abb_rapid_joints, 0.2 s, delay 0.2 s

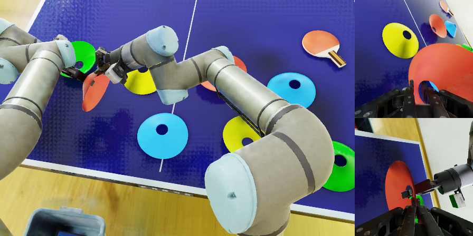R joints 116 -59 84 -153 -55 66, 574 303 253, 19 74 -64, 36 56 75, 3. L joints 99 -65 90 -106 -128 -133, 597 365 161, -3 -64 -77, -56 -63 54, 19. Camera -3 24 1023, 47 3 -88, 1 -100 -3
T_ROB_R: MoveAbsJ [116.2,-59.0,84.1,-153.0,-54.9,65.6], vmax, fine, tool0;
T_ROB_R: g_MoveTo 2.9;
T_ROB_L: MoveAbsJ [98.8,-64.7,89.7,-106.1,-128.4,-132.5], vmax, fine, tool0;
T_ROB_L: g_MoveTo 18.5;

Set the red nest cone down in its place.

T_ROB_R: MoveAbsJ [116.2,-59.0,84.1,-153.0,-54.8,65.6], vmax, fine, tool0;
T_ROB_R: g_MoveTo 0.1;
T_ROB_L: MoveAbsJ [100.8,-62.3,84.2,-97.2,-130.7,-127.7], vmax, fine, tool0;
T_ROB_L: g_MoveTo 18.2;
